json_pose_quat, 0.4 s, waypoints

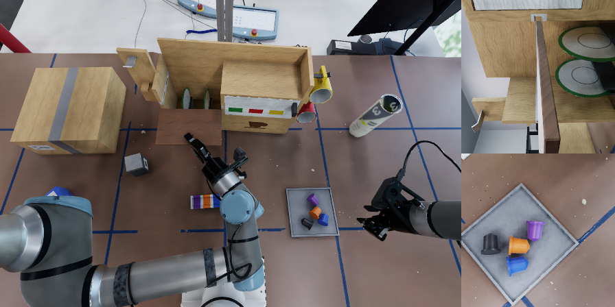R 237 -422 153, 11 13 -98, 75 -66 0, 43. L 485 107 174, 79 62 1, 0 1 -100, 7. Camera 196 -10 811, 34 -2 -94, -2 -100 2
{"right": {"position": [0.237, -0.422, 0.153], "rotation": [0.037, -0.907, -0.412, -0.080], "gripper": 0.043}, "left": {"position": [0.485, 0.107, 0.174], "rotation": [0.638, -0.633, 0.310, -0.310], "gripper": 0.007}}

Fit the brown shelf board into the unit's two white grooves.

{"right": {"position": [0.237, -0.423, 0.153]}, "left": {"position": [0.491, 0.108, 0.176], "rotation": [0.635, -0.636, 0.316, -0.304], "gripper": 0.000}}
